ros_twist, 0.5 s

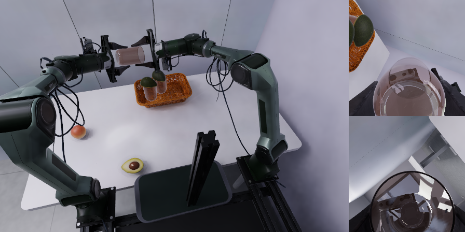R 450 79 315, 22 95 -22, -63 -3 -78, 67. L 438 127 322, 58 -75 -32, 42 -6 90, 65. Camera -202 70 727, 60 -13 -79, -22 -98 0

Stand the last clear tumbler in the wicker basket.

right_twist: {linear: {x: 0.001, y: -0.002, z: 0.000}, angular: {x: 0.00, y: 0.00, z: -0.01}}
right_gripper: {position: 0.061}
left_twist: {linear: {x: 0.000, y: 0.001, z: 0.000}, angular: {x: 0.00, y: 0.00, z: 0.00}}
left_gripper: {position: 0.092}
